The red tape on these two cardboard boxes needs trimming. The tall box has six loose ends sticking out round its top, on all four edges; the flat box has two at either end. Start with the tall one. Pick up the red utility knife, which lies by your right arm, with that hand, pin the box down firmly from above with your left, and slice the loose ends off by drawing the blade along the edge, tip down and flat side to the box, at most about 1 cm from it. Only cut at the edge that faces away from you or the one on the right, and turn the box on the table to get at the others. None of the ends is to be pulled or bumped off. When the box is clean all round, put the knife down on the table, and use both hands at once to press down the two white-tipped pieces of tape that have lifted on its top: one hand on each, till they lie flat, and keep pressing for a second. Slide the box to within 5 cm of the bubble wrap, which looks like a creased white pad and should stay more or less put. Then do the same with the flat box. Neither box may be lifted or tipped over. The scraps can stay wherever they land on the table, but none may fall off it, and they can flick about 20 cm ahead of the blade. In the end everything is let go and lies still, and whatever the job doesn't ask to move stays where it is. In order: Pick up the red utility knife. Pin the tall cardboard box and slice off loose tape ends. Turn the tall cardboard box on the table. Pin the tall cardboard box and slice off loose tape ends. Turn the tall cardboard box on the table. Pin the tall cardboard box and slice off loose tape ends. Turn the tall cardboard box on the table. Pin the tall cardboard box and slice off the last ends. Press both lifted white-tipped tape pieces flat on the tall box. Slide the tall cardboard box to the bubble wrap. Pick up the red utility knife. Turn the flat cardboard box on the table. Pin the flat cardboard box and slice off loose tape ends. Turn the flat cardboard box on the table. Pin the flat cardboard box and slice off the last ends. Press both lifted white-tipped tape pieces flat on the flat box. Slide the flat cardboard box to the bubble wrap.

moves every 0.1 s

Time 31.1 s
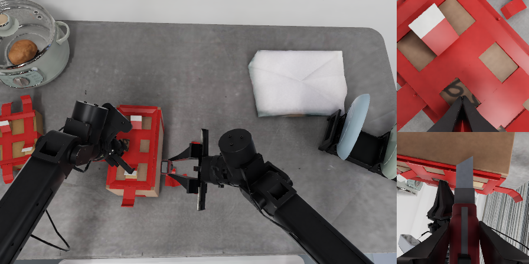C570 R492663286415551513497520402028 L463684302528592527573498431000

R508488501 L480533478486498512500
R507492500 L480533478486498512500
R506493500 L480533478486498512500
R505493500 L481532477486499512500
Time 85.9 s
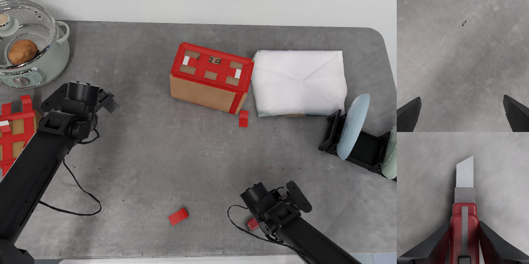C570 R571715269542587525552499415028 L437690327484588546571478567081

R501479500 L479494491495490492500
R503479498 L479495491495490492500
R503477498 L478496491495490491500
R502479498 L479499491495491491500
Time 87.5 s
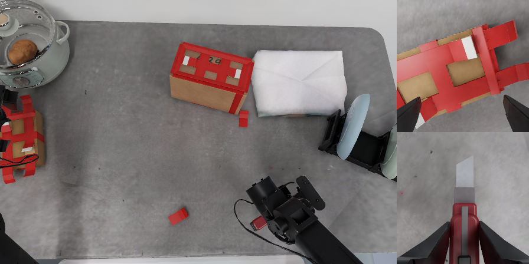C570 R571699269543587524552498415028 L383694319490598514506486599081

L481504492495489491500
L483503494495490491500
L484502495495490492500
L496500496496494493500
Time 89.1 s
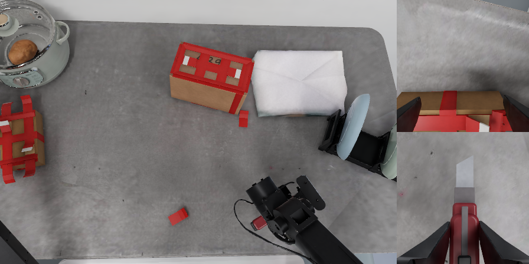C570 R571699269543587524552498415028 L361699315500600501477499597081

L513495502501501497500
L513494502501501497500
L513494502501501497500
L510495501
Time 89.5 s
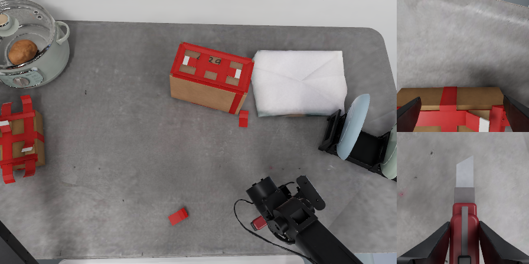C570 R571699269543587524552498415028 L363698315502600502477498597081

L507497501
L504499500
hold
hold
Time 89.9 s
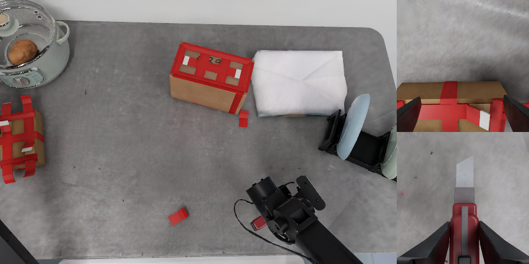C570 R571699269543587524552498415028 L364698315503600502477499597081

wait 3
R490497504499501506490 L500515501499501500500
R480495508498502513490 L500530501
R482497505498502512490 L498526502
R481499504498502513490 L497525505501501500500
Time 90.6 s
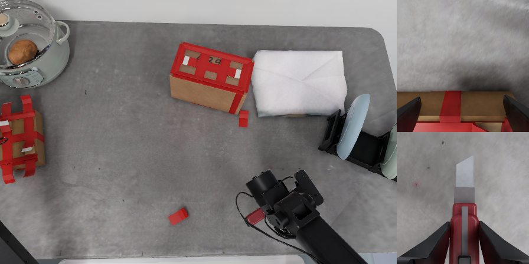C570 R566697272533592522551503414028 L365707315504600500477501597081

R477498506498503515490 L497529505
R482498505498502512490 L499524503
R481498506498502513490 L507512505
R476496508498503516490 L515504506
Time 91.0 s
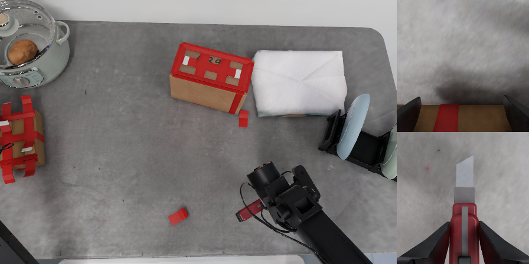C570 R559695274520596519547508412028 L366714315505600500478501598081

R472495509498503519490 L524501508500503500500
R471495509498503519490 L529499511500505500500
R474496508498503517490 L535500511500507500500
R476496508498503515490 L538501509500507500500
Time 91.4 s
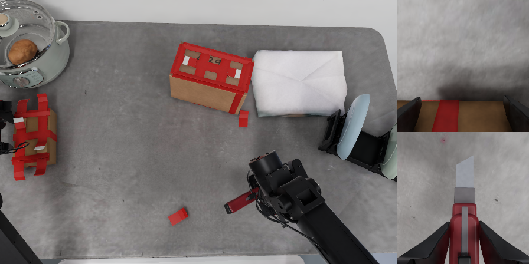C570 R550694277501599516540514410028 L378714319504600499485502599081

R481496507498502513490 L532501508500506500500
R481496507499502513490 L531501507501506500500
R480496507499502513490 L534500507501506500500
R481496506499502512490 L531500506500505500500
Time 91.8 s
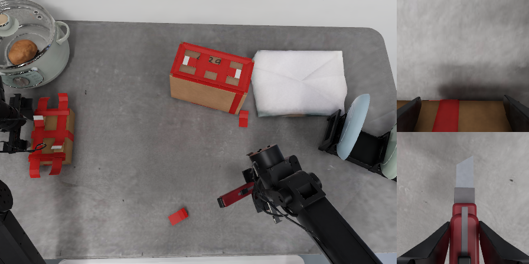C570 R544692279488598514535517408028 L390714322504600499493501600081

R482496506499502512490 L533500506500506500500
R481495507499502513490 L535501504500506500500
R482496507499501512490 L531500504501506500500
R481495507499501512490 L533501504501506499500
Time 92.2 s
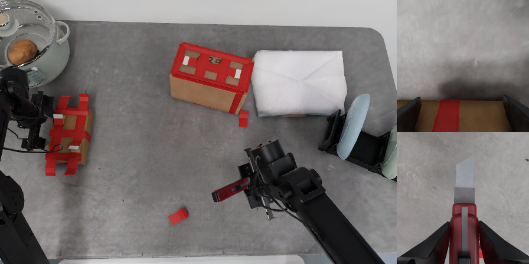C570 R538691281477597512531519407028 L403714323503600499502501600081

R481495507499502512490 L535501503500506499500
R482495506500501511490 L532501502500505499500
R482495506500501511490 L534501500500506500500
R482494507499501512490 L536500500500506500500
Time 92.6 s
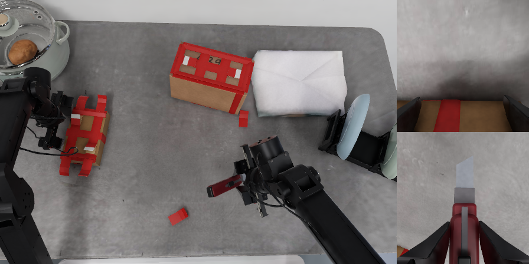C570 R533690283467594512526521406028 L415714324503600498509502600081

R483495507499501512490 L532500500500506499500
R483494506499501512490 L534501499500506499500
R482494506499501512490 L535500497500506500500
R483495506499501511490 L532500498501506500500
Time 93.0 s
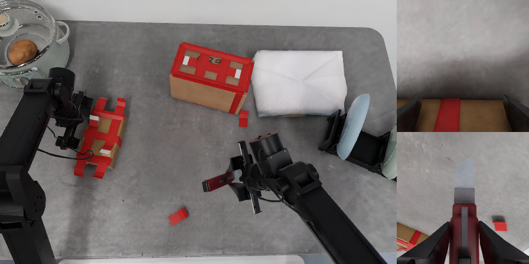C570 R528689284457590511521522405028 L428714324503600498518502598081

R482494507500502512490 L531501500501510499500
R481493508500502513490 L529501502500514499500
R479493508499501514490 L526500504500519499500
R479493507499501514490 L525501504499522500500
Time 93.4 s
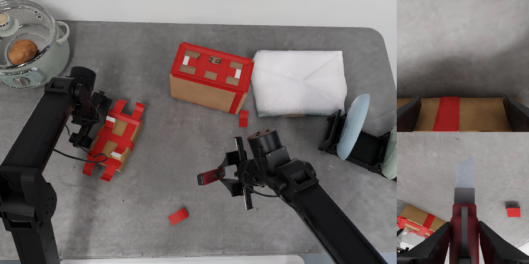C570 R523687287447584512515523404028 L439713325503600499536500593081

R480493506499501514490 L522503502499523500500
R481493506499501513490 L521503500499524500500
R481494505499501513490 L521503499499524500500
R481493505499501513490 L521503498499524500500
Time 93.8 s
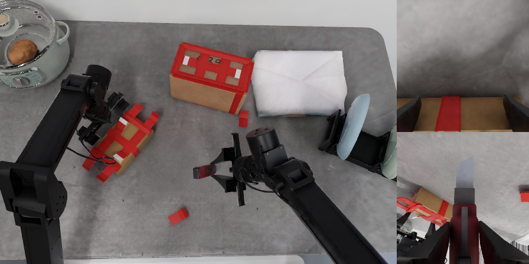C570 R517686289437577513509523403028 L447713326503600498561500579081

R482493505499500512490 L521503496498524500500
R483493505499500512490 L521503495498524500500
R483493504499500511490 L521503493499524500500
R484493504500499511490 L521503491499524500500
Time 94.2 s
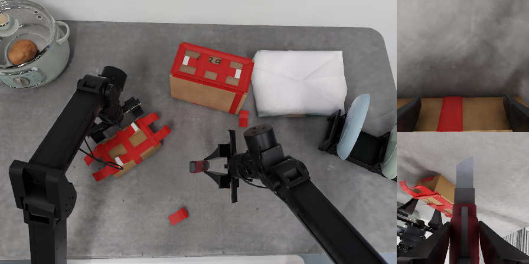C570 R513685291430570514504522403028 L455713324503600497581500558081

R484493504500499511490 L520503490499524500500
R484493503500499511490 L519502489499524500500
R485493502500499510490 L517501488500524500500
R487493502500499510490 L517500487500524500500
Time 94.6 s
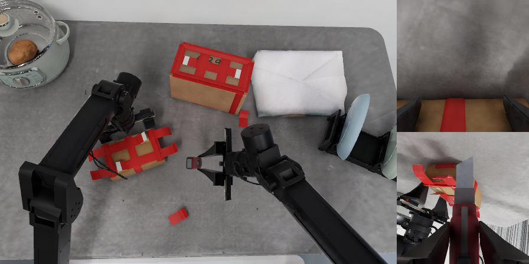C570 R509684293425564515500522402028 L462714320502600495595500532081

R488493502499499509490 L516500487500524500500
R488493502500499508490 L515501486500524500500
R488493501500499508490 L514501485500524500500
R489494501500498508490 L513501485501524500500
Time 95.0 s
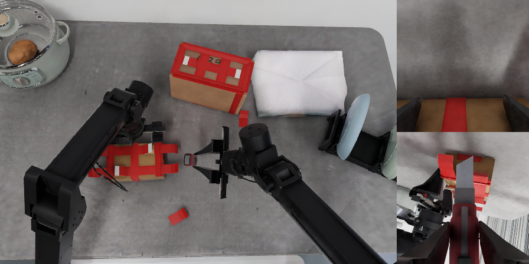C570 R506683294421559516496521402028 L468714314501600495600500504081

R489494501500498508490 L508494496501515500500
R489494500500498508490 L504487508500507500500
R489494500500498508490 L500475513
R490494500500498508490 L498470509
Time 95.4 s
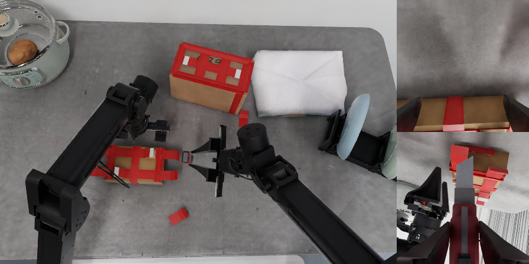C570 R503682295418555516494520402028 L470706316501600496600499494081

R491494500500498507490 L498471505
R493494499500498505490 L498478498502507498460
R495495498501497504490 L497485492506514496460
R496496497501497503490 L499486491510518493460
